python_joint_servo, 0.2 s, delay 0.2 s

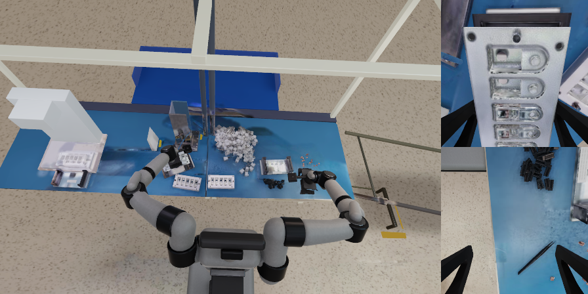R joints -54 76 -72 -89 3 -2 -54, 380 -385 111, 0 14 -99, 100 3 1, 89. L joints -52 48 -63 -81 9 40 -48, 489 306 84, 11 -3 -99, -89 -44 -9, 76. Camera -99 39 1352, 48 1 -88, 6 -100 2
right.servo_j([-0.945, 1.322, -1.260, -1.551, 0.044, -0.043, -0.947])
right.gripper.move(0.089)
left.servo_j([-0.908, 0.841, -1.101, -1.419, 0.157, 0.705, -0.829])
left.gripper.move(0.076)

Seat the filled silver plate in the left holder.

right.gripper.move(0.090)
left.servo_j([-0.899, 0.815, -1.094, -1.395, 0.150, 0.712, -0.827])
left.gripper.move(0.062)
